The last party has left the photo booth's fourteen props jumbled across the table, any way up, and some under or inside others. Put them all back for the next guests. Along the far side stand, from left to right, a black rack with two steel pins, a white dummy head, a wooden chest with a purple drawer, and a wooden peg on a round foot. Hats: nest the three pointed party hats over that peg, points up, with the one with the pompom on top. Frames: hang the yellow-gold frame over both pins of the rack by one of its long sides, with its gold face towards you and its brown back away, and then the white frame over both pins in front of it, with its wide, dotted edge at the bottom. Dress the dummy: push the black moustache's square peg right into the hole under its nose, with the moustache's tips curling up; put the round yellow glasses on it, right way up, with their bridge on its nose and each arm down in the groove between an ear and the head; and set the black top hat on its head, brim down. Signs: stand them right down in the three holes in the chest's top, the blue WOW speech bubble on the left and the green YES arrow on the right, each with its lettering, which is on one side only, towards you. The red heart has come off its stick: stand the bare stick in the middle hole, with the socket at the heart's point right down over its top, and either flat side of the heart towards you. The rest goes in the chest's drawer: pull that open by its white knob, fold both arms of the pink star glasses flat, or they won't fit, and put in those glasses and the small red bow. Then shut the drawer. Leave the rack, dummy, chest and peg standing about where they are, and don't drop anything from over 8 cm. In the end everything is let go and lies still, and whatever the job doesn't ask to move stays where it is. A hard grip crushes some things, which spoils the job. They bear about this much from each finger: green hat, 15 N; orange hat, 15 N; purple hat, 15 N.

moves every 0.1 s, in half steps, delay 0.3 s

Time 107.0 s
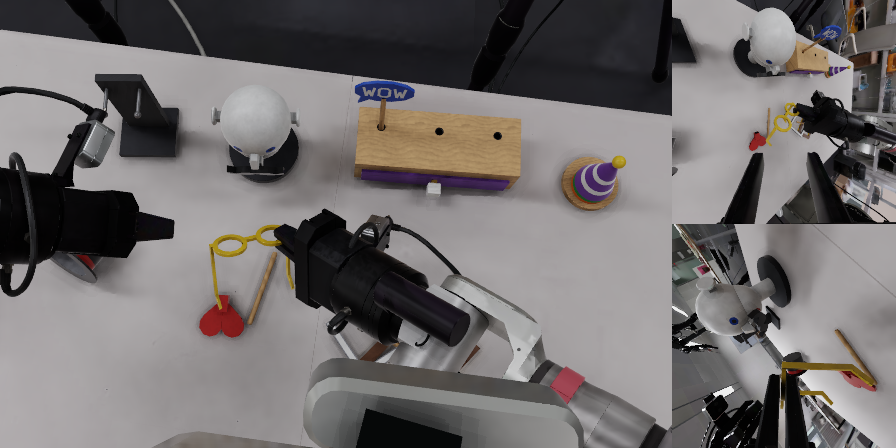C576 R478704298426536556492579439004e569648230 L447682292574567508568427490039e379614234

R515426526535462520497 L522476517461486448483
R506442515525466521497 L533478518464486454488
R501464506516476516497 L542492511479492474494
R497476504509484511497 L545504504493498493500e510506515
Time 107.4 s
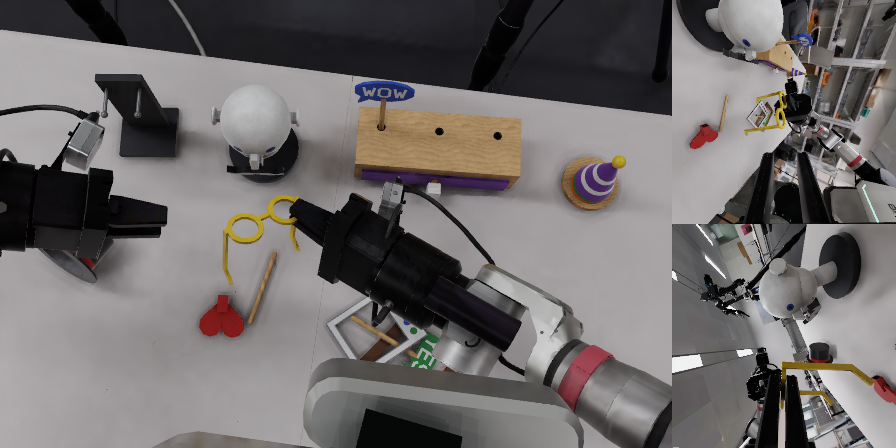C576 R484689304411502545484592465004e569644239 L452676295596528501527407525015e387627238

R496490499503492506497 L526502501e500496512
R496496499 L506500499
R496498497
R496500497
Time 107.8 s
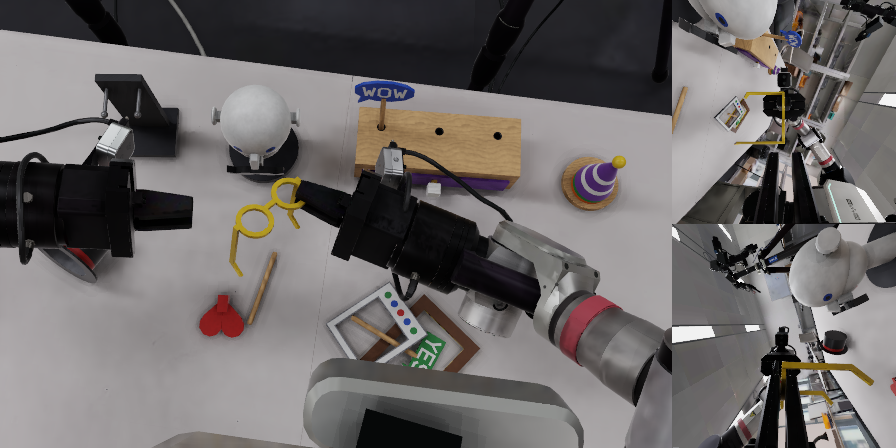C576 R484684305407493536481593469004e566641246 L458676295598521501520407532012e391630240

R496500497
R496500497
R496500497
hold
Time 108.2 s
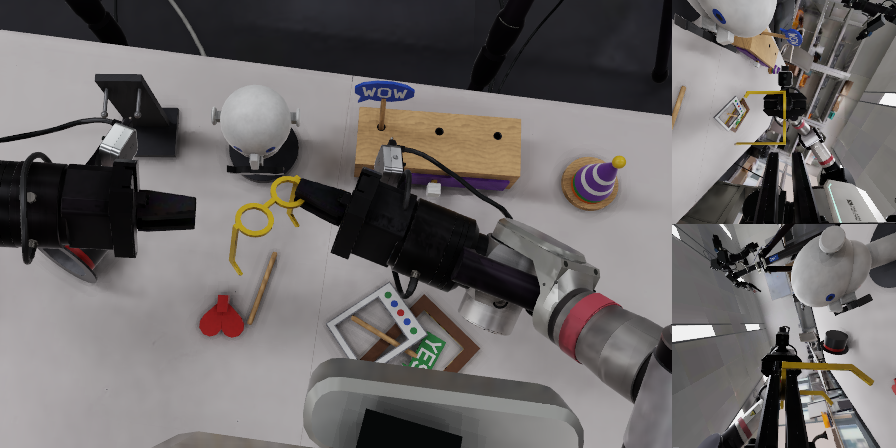C576 R484684305407493536481593469004e566641246 L458676296598521501520407532012e391630240

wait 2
L510502501
L518506500500500498500
L534508500
L544512500
